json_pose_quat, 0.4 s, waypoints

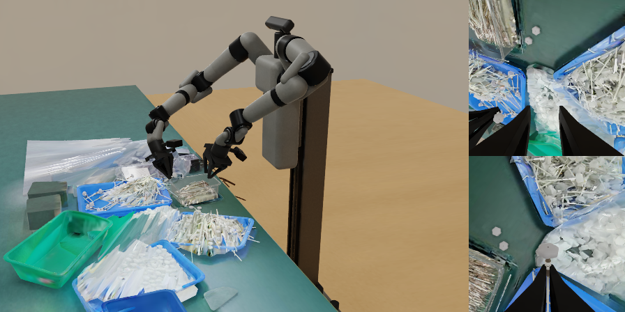R 475 54 147, -25 52 -82, 83 55 9, 3. L 356 151 180, 30 -33 -89, -15 91 -39, 26. Base. Camera 779 1713 833, -29 -89 -34, -95 31 0
{"right": {"position": [0.475, 0.054, 0.147], "rotation": [0.244, -0.439, -0.846, -0.181], "gripper": 0.003}, "left": {"position": [0.356, 0.151, 0.180], "rotation": [0.137, -0.102, 0.968, -0.185], "gripper": 0.026}, "base": [0.000, 0.000, 0.000]}

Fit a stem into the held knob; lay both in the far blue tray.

{"right": {"position": [0.562, 0.014, 0.145], "rotation": [0.079, -0.514, -0.834, -0.181], "gripper": 0.000}, "left": {"position": [0.363, 0.121, 0.140], "rotation": [0.067, -0.329, 0.934, -0.125], "gripper": 0.028}}
